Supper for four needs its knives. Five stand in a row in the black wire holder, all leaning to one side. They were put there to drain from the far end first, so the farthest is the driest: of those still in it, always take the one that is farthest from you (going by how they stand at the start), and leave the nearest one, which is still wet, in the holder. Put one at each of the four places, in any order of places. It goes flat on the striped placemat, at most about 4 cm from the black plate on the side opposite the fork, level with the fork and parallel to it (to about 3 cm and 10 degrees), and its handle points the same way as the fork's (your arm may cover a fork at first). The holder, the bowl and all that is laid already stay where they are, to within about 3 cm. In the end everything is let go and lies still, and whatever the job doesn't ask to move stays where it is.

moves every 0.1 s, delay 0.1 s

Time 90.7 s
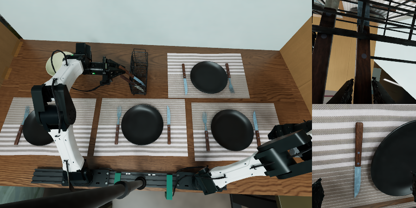C568 R632684288483598499402483494085 L464674365596525510486512598015

L500500500500500500486
L498495500
L496489500
L494480501
L491473503504500500490
L487464502506499501490
L484457501507499501490
L478447498510496501490
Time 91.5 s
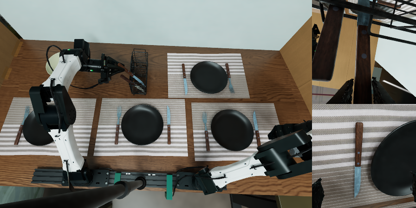C568 R632684288483598499402483494085 L464666363596526508487518598015

L474438496514495501490
L473432488515493501490
L474429485518492501490
L477447484523495505490
L479470485525497508490
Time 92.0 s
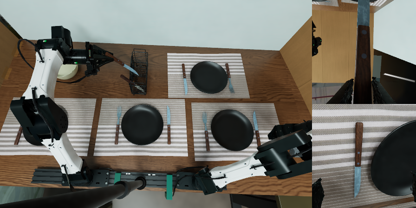C568 R632684288483598499402483494085 L456641359595525519481499598015

L479498488526499513490
L476512489528500517490
L473518486529500522490
L471520483531500525490
L469524479530501527490
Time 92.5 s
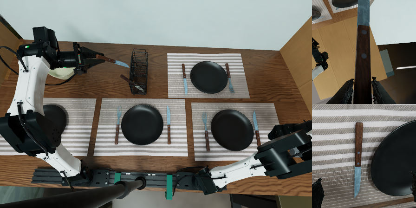C568 R632684288483598499402483494085 L450637352591530528484464592015

L468528478529502529490
L466533477528503530490
L465536476526503531490
L464537475525504532490
L463537474524505533490
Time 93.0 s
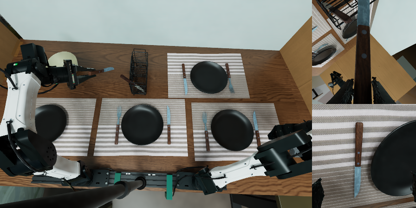C568 R632684288483598499402483494085 L440646342581544538502433574015

L463538473523507534490
L462539473522507535490
L462540473520508535490
L461540471519508535490
L461540471517509535490
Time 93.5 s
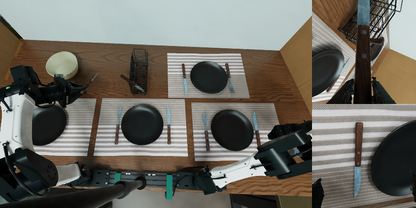C568 R632684288483598499402483494085 L428658330566558548533421551015

L461540470516510535490
L462540470515510536490
L462540469515510536490
L463539468513511536490
L464538468512511536490
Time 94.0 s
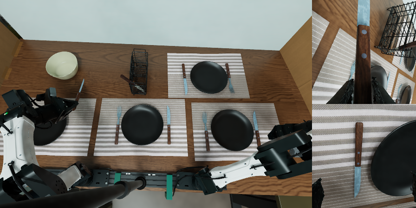C568 R632684288483598499402483494085 L416671320548566558563428531015

L466538469511511536490
L467537468510511536490
L468536468508511535490
L469536468507510535490
L471535468506510535490
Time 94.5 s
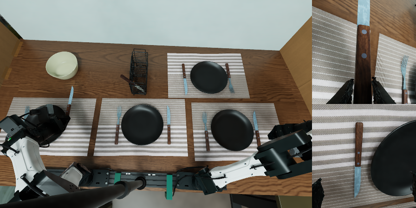C568 R632684288483598499402483494085 L402684308523569569591459511015

L474534468506510535490
L478530471504510533490
L482527474504510530490
L487521479503509525490
L491517483503508521490
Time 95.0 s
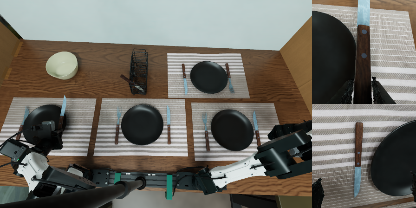C568 R632684288483598499402483494085 L391696297499566575600499502015

L497511489501506513490
L500507494500504507490
L501505497500503503490
L501505497
L501505496
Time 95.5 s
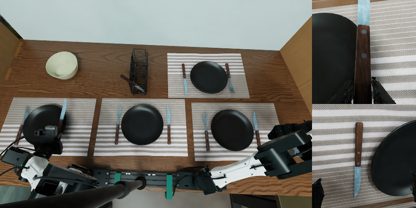C568 R632684288483598499402483494085 L389698295494563577599513496015

L500505496
L501505497
L501504498
L501502499
hold
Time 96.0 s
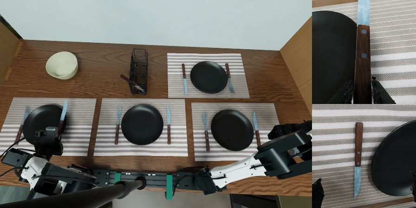C568 R632684288483598499402483494085 L389699294495563577599514496015

hold
hold
L502505499499499497490
L504510498498499494490
L507517496497499490490
L508520495496499488490
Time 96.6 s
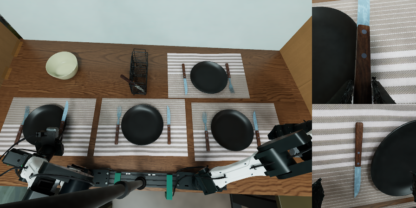C568 R632684288483598499402483494085 L390701293497565576599509496015

L510520495496500487490
L510517496497500489490
L508513497497500491490
L508510498498500493490
L507509498498500494490
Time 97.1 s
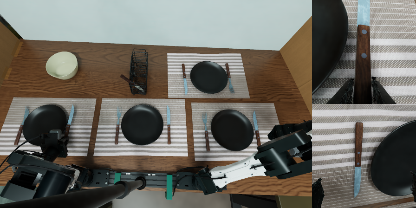C568 R632684288483598499402483494085 L394709291508568573600493496015

L506508498498500494490
L505507498498500495490
L505506499499500495490
L505506499499500495490
L504505499499500496490
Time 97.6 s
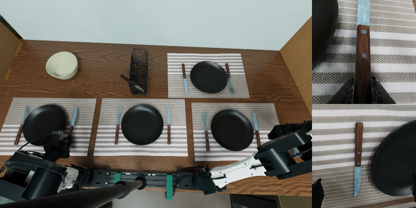C568 R632684288483598499402483494085 L397712291513569571599485497015

L502503499
hold
hold
hold
L500500500500500500524
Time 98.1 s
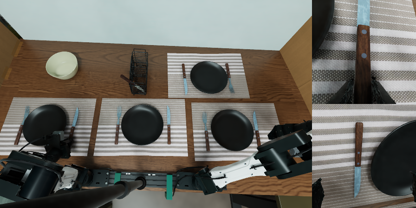C568 R632684288483598499402483494085 L397713290515569570598482497015

L500500500500500500524
L500500500500500500518
hold
hold
hold
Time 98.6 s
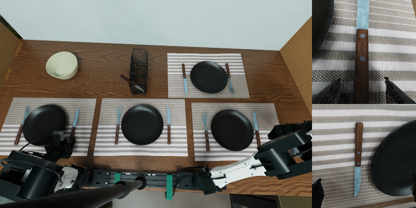C568 R632684288483598499402483494085 L397713290515569571598482497037

L497497501500500502500
L495494502501500505500
L490487503502500509500
L487482504503500513500
L484477504504500517500
L483473505505500519500
L485463505504500517500
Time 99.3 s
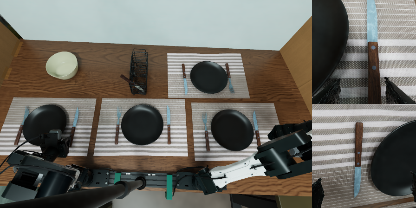C568 R632684288483598499402483494085 L393707292504567574600498496038

L487455504504500514500
L489447504502501510500
L487441504502501508500
L490445503502500507540
L492452502502500507540
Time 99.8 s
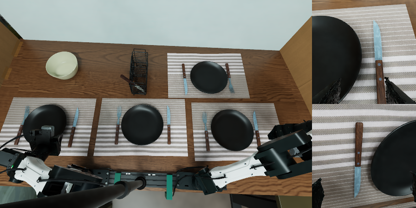C568 R632684288483598499402483494085 L391692292498565576600508496038

L494467501501500506526
L494480501501500505508
L496488501501500503500
L497490501
L496490501500500503500
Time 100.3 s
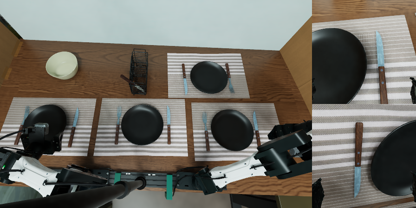C568 R632684288483598499402483494085 L390682293496564577599511496085

L496490501500500503500
L497491501500500503500
L498495500
L499498500
hold
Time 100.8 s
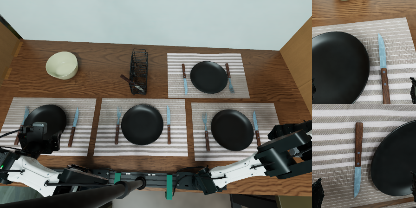C568 R632684288483598499402483494085 L389680293495563577599513496085

hold
hold
hold
hold
hold
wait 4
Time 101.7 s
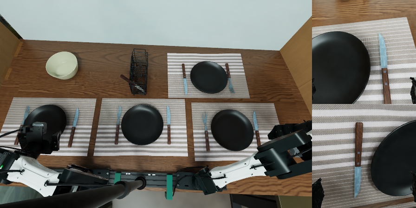C568 R632684288483598499402483494085 L389680293494564577599514496085

hold
hold
hold
hold
hold
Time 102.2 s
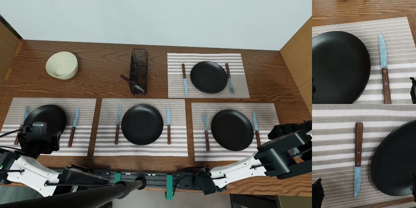C568 R632684288483598499402483494085 L389680293494564577599514496085

done
